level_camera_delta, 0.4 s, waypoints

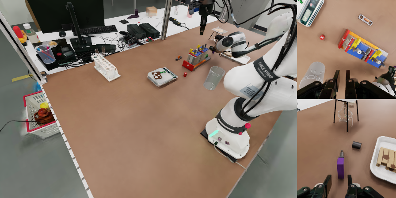R 675 626 1199, 26 59 77, 95 -1 -32, 35. L 377 359 923, 22 97 11, 24 -16 96, 16. Camera 672, 6 75 66, 100 -8 0

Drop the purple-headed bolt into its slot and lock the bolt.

R508517527501499500501 L500500500500500500501
